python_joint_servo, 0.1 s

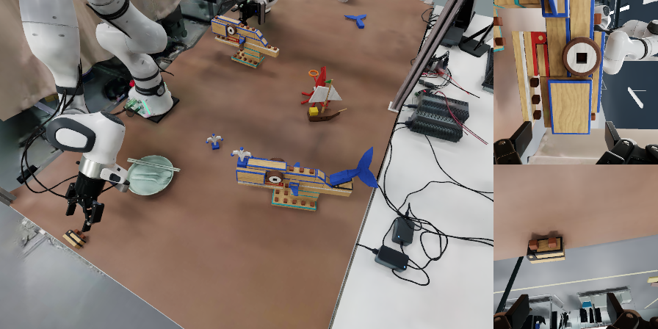R joints -67 19 -2 -126 -117 158 -37, 215 -1127 118, -7 -74 -67, 99 -15 7, 88. L joints 1 28 -44 -169 -118 103 106, 49 105 145, -24 -97 -1, 1 -1 100, 84. Camera 838 -1160 901, -28 50 -82, 88 48 -1
right.servo_j([-1.176, 0.336, -0.028, -2.205, -2.045, 2.762, -0.650])
right.gripper.move(0.088)
left.servo_j([0.014, 0.485, -0.763, -2.942, -2.062, 1.806, 1.848])
left.gripper.move(0.084)

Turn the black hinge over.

right.servo_j([-1.243, 0.378, -0.026, -2.197, -2.147, 2.822, -0.683])
